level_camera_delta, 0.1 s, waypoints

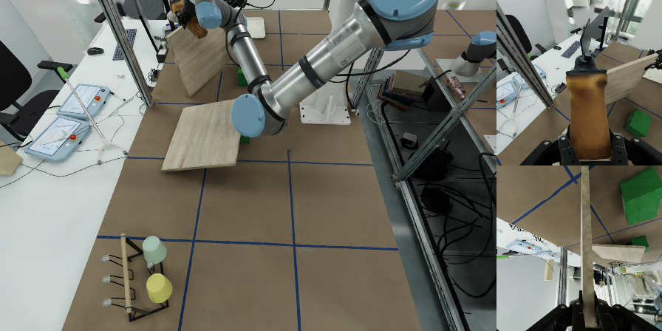R -159 669 1519, -51 40 -76, 82 -3 -56, 19. L -247 518 1080, -35 79 50, 81 -1 58, 55. Camera 1000, -1 82 57, 100 1 0

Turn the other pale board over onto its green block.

R494485489502502495482 L515499476500499499460
